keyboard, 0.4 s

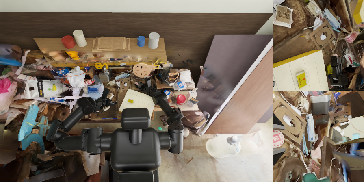R 29 1253 781, -72 28 64, 69 19 70, 35. L -195 1147 558, 39 70 59, 84 0 -55, 106. Camera 1321, 1 87 49, 100 -2 0

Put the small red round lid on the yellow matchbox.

R> d13 r18 s9 e1 l1 x10
